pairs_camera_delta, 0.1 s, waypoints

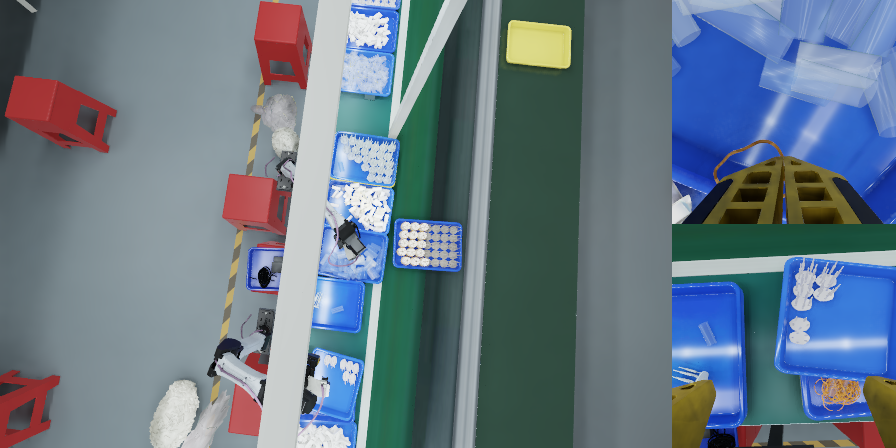R -77 562 1092, 48 16 86, -13 98 -11, 94. L 50 84 1387, 5 24 97, -93 37 -5, 0. Camera 1453, 0 -11 -99

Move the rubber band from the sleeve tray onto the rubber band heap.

R: position x=+0 y=+0 z=+0 grip=+1 | L: position x=-1 y=-3 z=-14 rotation rx=-0.8 ry=+0.7 rz=-0.6 grip=+1
